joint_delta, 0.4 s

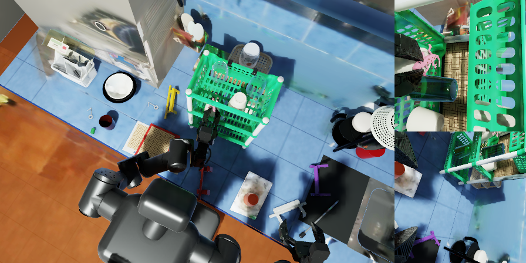R joints 23 -23 -71 -152 5 74 96, 264 -446 370, 76 29 -58, 36 -93 0, 95. L joints -19 8 -41 -125 38 44 77, 525 43 318, 94 20 -26, 21 -98 0, 15. Camera 124 -81 1435, 24 12 -96, 46 -89 0

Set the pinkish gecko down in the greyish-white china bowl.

L498497504492505509504485
